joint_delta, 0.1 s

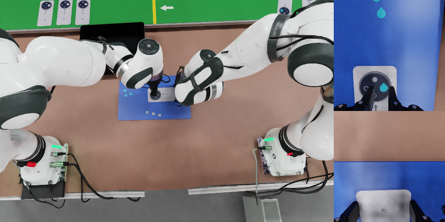R joints 47 25 15 -139 44 179 107, 260 -70 8, 0 28 -96, -100 -1 0, 73. L joints -84 26 21 -124 -16 149 -142, 271 35 42, 0 0 -100, 100 1 0, 23. Camera -158 -8 1029, 31 -1 -95, -4 -100 0

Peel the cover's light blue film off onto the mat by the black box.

R512493490494500498505486 L516511487512497498508499
